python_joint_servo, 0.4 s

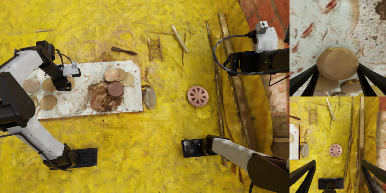R joints -13 77 97 -83 -5 -12, 275 -360 314, 46 -2 -89, 0 -100 2, 98. L joints 9 122 88 -58 -2 75, 382 372 25, -5 3 -100, -91 -40 3, 83. Camera 59 -8 719, 30 -5 -95, -8 -100 2
right.servo_j([-0.228, 1.345, 1.697, -1.454, -0.084, -0.216])
right.gripper.move(0.098)
left.servo_j([0.150, 2.132, 1.537, -1.016, -0.034, 1.304])
left.gripper.move(0.083)

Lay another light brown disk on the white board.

left.servo_j([0.160, 2.111, 1.531, -1.008, -0.001, 1.317])
left.gripper.move(0.076)
